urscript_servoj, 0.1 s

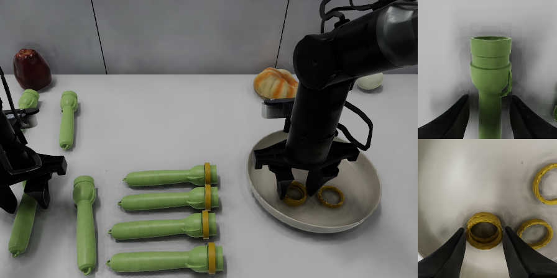R joints 28 119 -73 -1 52 21, 330 -149 29, -3 -1 -100, 10 -99 1, 38. L joints -10 109 -54 1 37 -20, 310 256 17, 2 0 -100, 16 -99 0, 39. Camera 10 -10 429, 73 -1 -68, 0 -100 1
servoj([0.4801, 2.0780, -1.2787, -0.0158, 0.9048, 0.3667]) # right
rq_move(159) # right
servoj([-0.1768, 1.9011, -0.9448, 0.0226, 0.6440, -0.3479]) # left
rq_move(156) # left

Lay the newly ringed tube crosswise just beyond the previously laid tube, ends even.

rq_move(194) # right
servoj([-0.1759, 1.9087, -0.9451, 0.0224, 0.6359, -0.3467]) # left
rq_move(242) # left
